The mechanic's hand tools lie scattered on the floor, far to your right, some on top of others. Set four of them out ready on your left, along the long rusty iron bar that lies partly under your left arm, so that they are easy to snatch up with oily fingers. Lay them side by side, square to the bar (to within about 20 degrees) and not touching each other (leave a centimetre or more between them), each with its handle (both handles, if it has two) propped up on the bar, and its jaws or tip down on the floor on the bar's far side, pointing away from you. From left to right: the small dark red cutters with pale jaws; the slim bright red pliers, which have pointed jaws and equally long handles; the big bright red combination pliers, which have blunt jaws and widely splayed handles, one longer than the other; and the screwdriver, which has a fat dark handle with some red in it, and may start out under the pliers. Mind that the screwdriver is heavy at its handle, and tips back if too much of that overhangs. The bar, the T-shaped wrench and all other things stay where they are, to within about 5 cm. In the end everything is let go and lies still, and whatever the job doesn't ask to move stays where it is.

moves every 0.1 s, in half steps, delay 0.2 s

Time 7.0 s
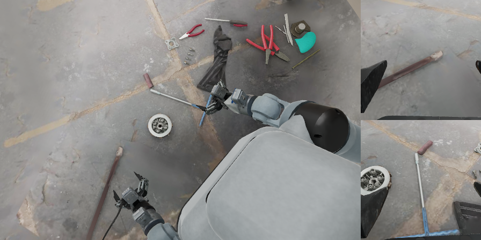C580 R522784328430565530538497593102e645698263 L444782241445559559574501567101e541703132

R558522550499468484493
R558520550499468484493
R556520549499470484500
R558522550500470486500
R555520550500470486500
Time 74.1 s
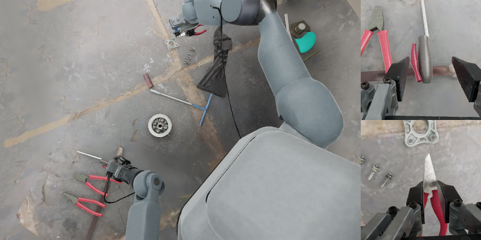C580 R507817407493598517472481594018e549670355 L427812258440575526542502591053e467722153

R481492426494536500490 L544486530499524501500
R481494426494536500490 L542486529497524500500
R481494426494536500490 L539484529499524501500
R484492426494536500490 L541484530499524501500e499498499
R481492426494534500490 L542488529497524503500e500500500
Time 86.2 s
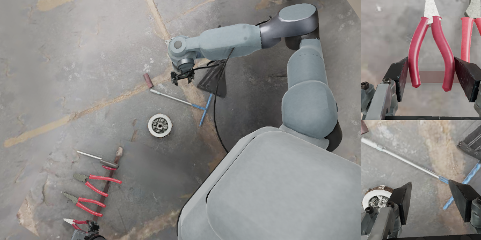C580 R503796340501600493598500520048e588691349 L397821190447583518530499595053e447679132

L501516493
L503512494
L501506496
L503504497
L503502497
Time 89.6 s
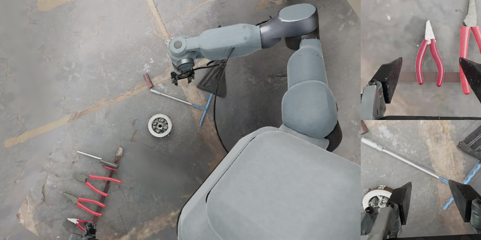C580 R503796340501600493598500520048e588691349 L396810188446583518531500595069e446671129

L504498501
hold
hold
hold
hold
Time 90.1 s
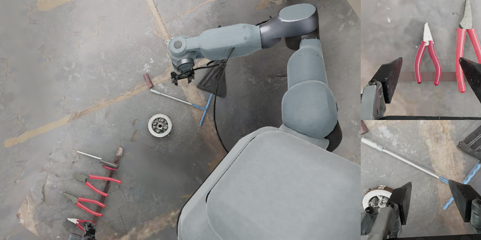C580 R503796340501600493598500520048e588691349 L397808189447583518531499595069e446668129

hold
hold
hold
hold
hold
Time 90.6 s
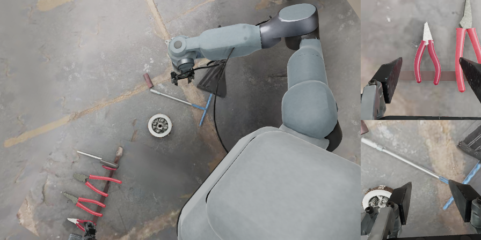C580 R503796340501600493598500520048e588691349 L397808189447583518530499595069e446668129

hold
hold
hold
hold
hold
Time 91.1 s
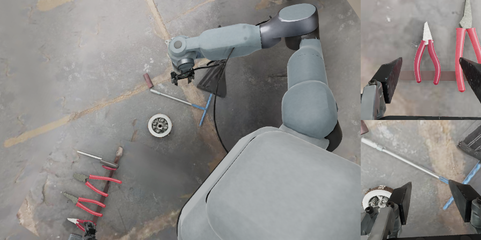C580 R503796340501600493598500520048e588691349 L397809189447583518530499595069e446668129

done
